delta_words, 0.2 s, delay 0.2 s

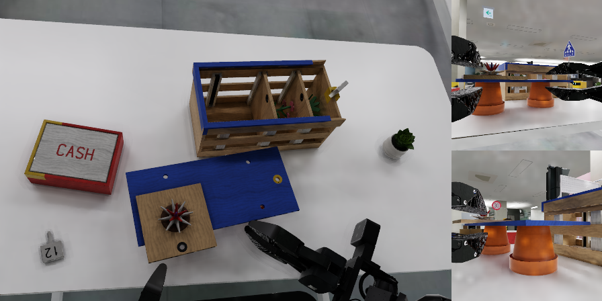R 165 659 182, -87 0 50, 0 100 0, 28. L 9 655 102, 33 0 94, 0 100 0, 28. Camera 735, 15 88 45, 98 -17 0

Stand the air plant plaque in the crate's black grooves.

R right 0 open 1 L right 6 up 1 away 18 tipaway 0 open 1
